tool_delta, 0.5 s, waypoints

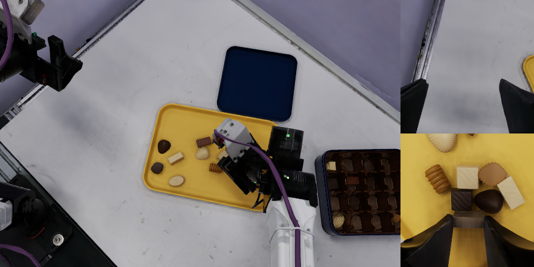R 80 733 131, -43 81 39, 68 1 73, 35. L -282 539 324, 44 51 73, 86 0 -52, 86. Camera 762, -2 96 28, 100 2 0

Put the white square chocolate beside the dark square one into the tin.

R537504426495500507489 L500500500500500500501
